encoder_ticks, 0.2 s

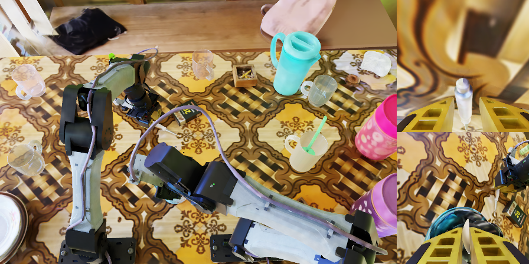R joints 61 53 46 -42 11 -24, 157 20 196, 48 48 -73, 88 -27 40, 6. L joints -12 133 103 -63 14 -71, 409 72 16, -11 -23 -97, 86 -50 2, 25. Camera -121 -70 878, 49 -1 -87, -3 -100 -1
2744,2650,2575,1574,2172,1779,6,1914,3563,3214,1329,2212,1241,25

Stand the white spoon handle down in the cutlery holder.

2742,2643,2562,1584,2176,1781,0,1913,3564,3201,1337,2208,1233,26
